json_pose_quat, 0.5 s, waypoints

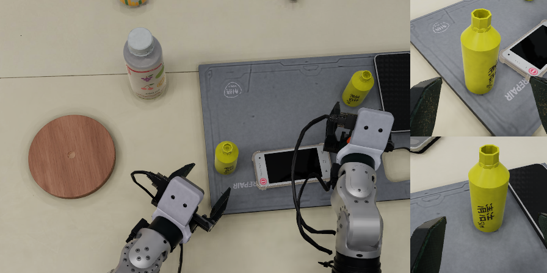R 400 -228 86, 92 -19 -35, -21 -98 -2, 64. L 289 14 87, 76 -55 -35, -58 -81 0, 63. Camera 68 21 962, 32 0 -95, -1 -100 0
{"right": {"position": [0.400, -0.228, 0.086], "rotation": [0.052, 0.816, -0.090, 0.569], "gripper": 0.064}, "left": {"position": [0.289, 0.014, 0.087], "rotation": [0.177, 0.783, -0.251, 0.541], "gripper": 0.063}}

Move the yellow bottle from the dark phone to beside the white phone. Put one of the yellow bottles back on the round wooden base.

{"right": {"position": [0.461, -0.243, 0.060], "rotation": [0.061, 0.819, -0.083, 0.565], "gripper": 0.060}, "left": {"position": [0.343, -0.022, 0.058], "rotation": [0.173, 0.784, -0.253, 0.539], "gripper": 0.060}}
